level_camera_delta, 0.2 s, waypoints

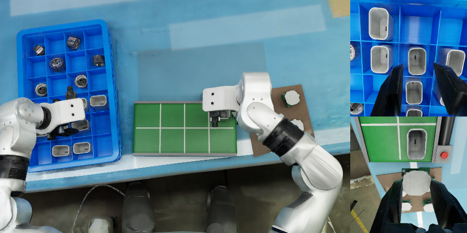R 124 745 160, 1 100 -2, 2 2 100, 33. L -268 779 139, 32 94 6, 20 0 -98, 37. Camera 859, -3 98 19, 100 3 0

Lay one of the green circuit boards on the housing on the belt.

R499499501501499501490 L500500500
